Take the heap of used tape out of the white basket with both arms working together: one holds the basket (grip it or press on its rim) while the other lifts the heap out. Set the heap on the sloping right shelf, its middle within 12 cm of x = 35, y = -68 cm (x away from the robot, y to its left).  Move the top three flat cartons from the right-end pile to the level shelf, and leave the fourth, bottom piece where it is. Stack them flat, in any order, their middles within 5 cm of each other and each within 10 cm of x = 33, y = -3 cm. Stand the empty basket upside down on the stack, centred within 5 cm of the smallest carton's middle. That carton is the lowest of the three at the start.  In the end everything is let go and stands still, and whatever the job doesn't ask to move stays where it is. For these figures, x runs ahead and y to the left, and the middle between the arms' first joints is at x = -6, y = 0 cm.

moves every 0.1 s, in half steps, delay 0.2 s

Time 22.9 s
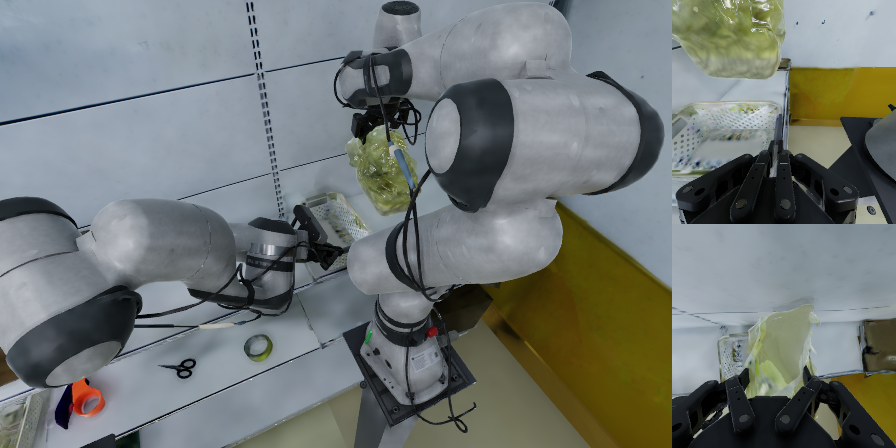C547 R526645459496597525592494538081e551554328 L503701409570559541549501413010e424587306

R589518550502506501490
R573530542502506501490
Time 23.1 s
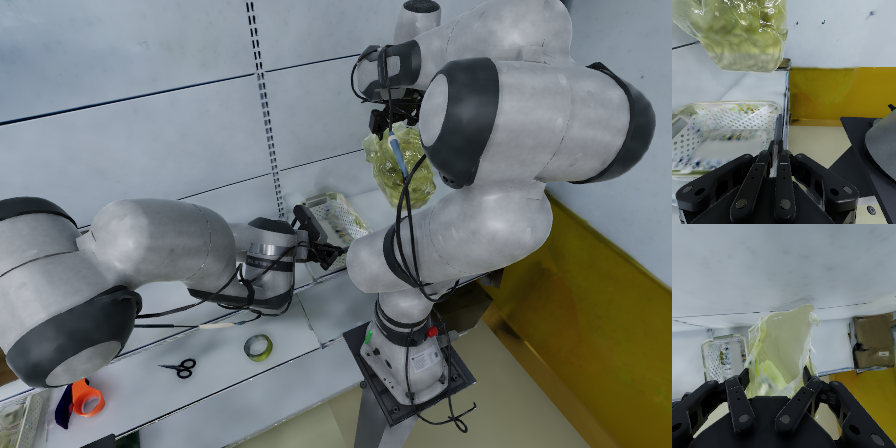C547 R541646466498597524594494533081e550552334 L503701409570559541549501413010e424587306

R544554528502504501490
R532568520500504500490
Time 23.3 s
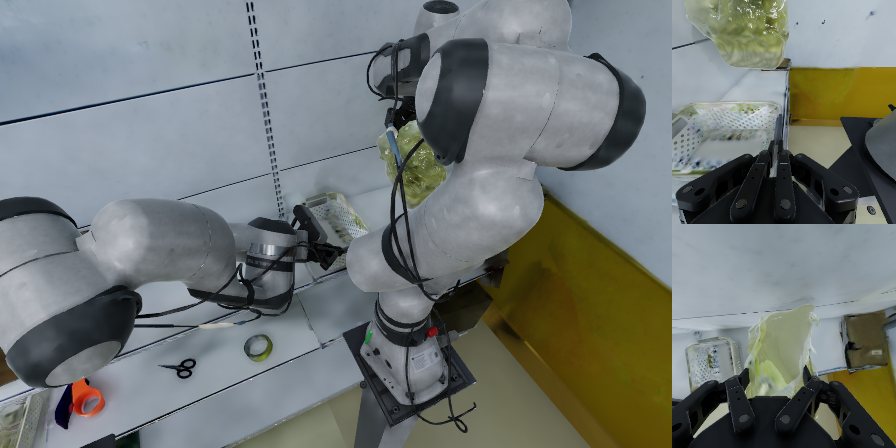C547 R550649471498597525595494531081e550551340 L503701409570559541549501413010e424587306

R513582511
R503586508
